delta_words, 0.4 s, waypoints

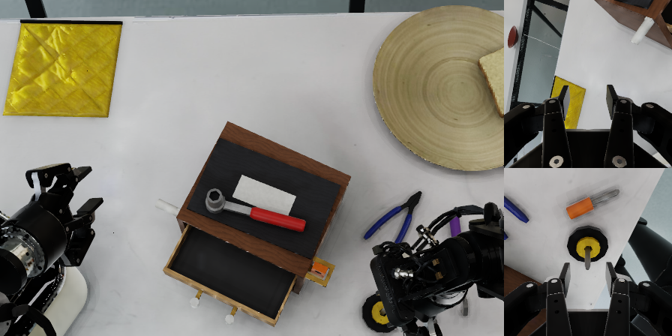R 200 1109 176, -25 97 -7, 27 0 -96, 45. L -220 973 314, 32 64 70, 22 66 -71, 45. Camera 1175, 0 94 33, 100 0 0

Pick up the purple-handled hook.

R right 18 up 17 away 5 cw 12 tipleft 2 close 14 L right 0 tipaway 0 open 1
